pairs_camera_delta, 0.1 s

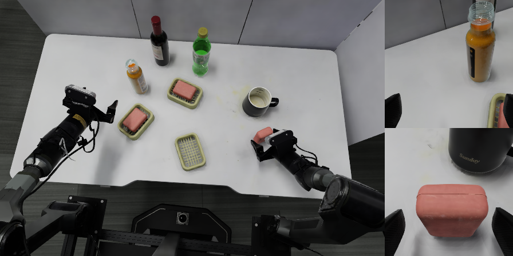R 253 35 906, -35 -46 81, 90 -42 15, 84. L -290 -94 806, 18 -60 78, 92 37 8, 99. Camera 921, 1 -30 -95

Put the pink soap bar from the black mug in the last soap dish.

R: position x=+1 y=-4 z=+1 rotation rx=+0.6 ry=+0.2 rz=-0.2 grip=+1 | L: position x=+0 y=+0 z=+0 grip=+1
